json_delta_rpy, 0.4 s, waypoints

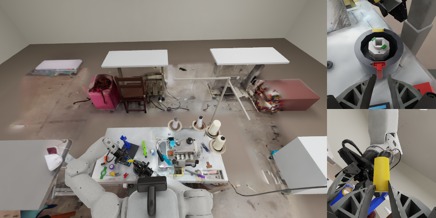R 321 173 172, 55 78 30, 38 -56 74, 21. L 349 223 91, -35 -60 -71, -87 49 1, 22. Camera -71 -56 1216, 66 -2 -75, -5 -100 -2

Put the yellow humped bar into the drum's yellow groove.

{"right": {"position": {"x": 0.6, "y": -0.2, "z": 1.5}, "rotation": {"roll": 0.1, "pitch": -0.2, "yaw": 0.0}, "grip": 0.12}, "left": {"position": {"x": -18.9, "y": 14.7, "z": 72.3}, "rotation": {"roll": 0.7, "pitch": 5.2, "yaw": 25.6}, "grip": 0.28}}
